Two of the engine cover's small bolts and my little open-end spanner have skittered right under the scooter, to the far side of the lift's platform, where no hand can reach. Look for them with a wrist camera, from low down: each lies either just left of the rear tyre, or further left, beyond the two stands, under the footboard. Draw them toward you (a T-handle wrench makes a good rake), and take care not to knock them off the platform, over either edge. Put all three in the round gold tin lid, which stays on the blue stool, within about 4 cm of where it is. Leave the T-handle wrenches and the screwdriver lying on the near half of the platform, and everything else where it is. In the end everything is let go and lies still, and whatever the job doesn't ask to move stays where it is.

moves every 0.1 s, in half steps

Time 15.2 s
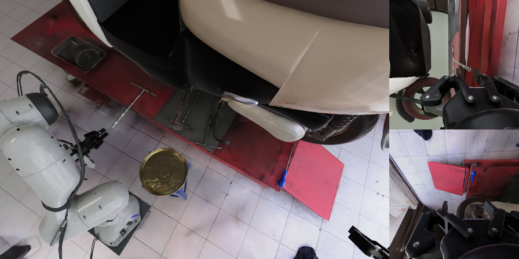C567 R616645231525588541415499553089e524601112 L376736347564517575491598485039e374613302

L498510496
L497506499
hold
hold
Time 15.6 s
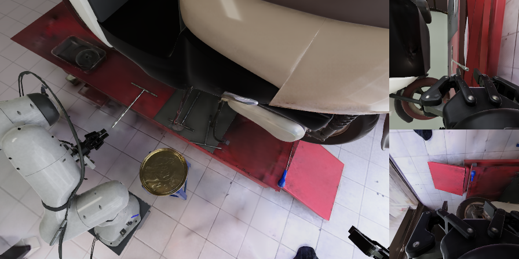C567 R616645231525588541415499553089e524601112 L376737347564518574491598484039e374614303

hold
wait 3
L506508508507500496500
L511514517516502492500
L518520527522504487500
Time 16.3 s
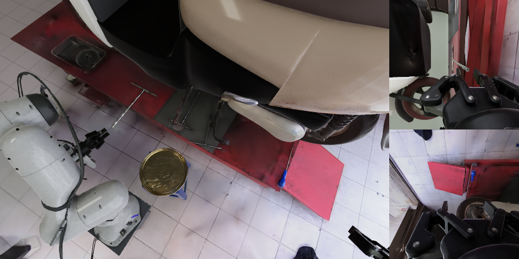C567 R616645231525588541415499553089e524601112 L377738348565515575493599486039e372616303

L521524534526504485500
L525522541525504488500
L529518546521502489500
L530510547517502494500
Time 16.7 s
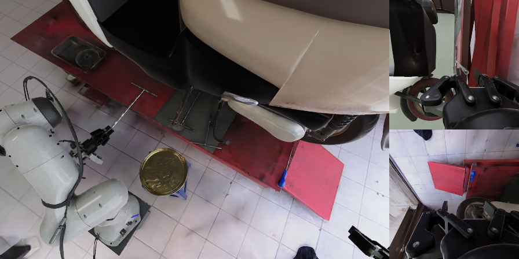C567 R616645231525588541415499553089e524601112 L381741355566505575499600495039e369623305

L529502546512502496500
L524496535508502498500
L519496524506502499500
L514498515
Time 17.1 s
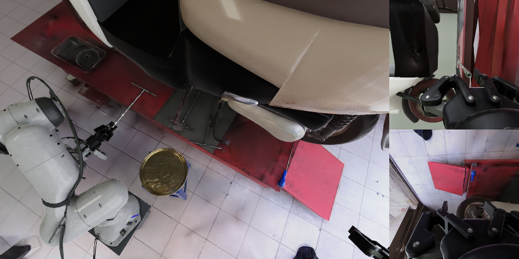C567 R616645231525588541415499553089e524601112 L384741361566501575500600498039e369625307

L511500508
L509502504501502502490
L508504503501502502490
L509504500501502502462
